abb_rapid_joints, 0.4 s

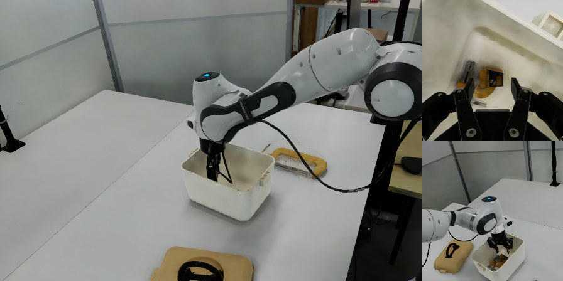R joints -3 23 3 -101 -1 124 -26, 649 5 69, 0 2 -100, 45 -90 -2, 60. Camera 138 710 787, 49 -67 -55, -83 -55 -7
MoveAbsJ [-2.7,22.6,3.2,-101.3,-1.0,124.1,-25.9], vmax, fine, tool0;
g_MoveTo 60.3;

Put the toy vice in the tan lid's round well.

MoveAbsJ [-2.5,24.1,3.1,-103.1,-1.3,127.3,-25.6], vmax, fine, tool0;
g_MoveTo 60.1;
